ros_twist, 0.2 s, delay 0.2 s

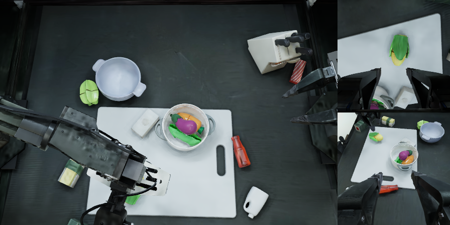R -23 -231 237, -9 89 -45, 100 10 0, 42. L -132 70 104, 1 -3 -100, 28 96 -3, 42. Camera -225 13 761, 35 -2 -94, -2 -100 1

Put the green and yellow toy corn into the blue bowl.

right_twist: {linear: {x: 0.000, y: 0.000, z: 0.000}, angular: {x: 0.00, y: 0.00, z: 0.00}}
right_gripper: {position: 0.042}
left_twist: {linear: {x: -0.003, y: -0.004, z: 0.003}, angular: {x: -0.01, y: -0.01, z: -0.01}}
left_gripper: {position: 0.041}
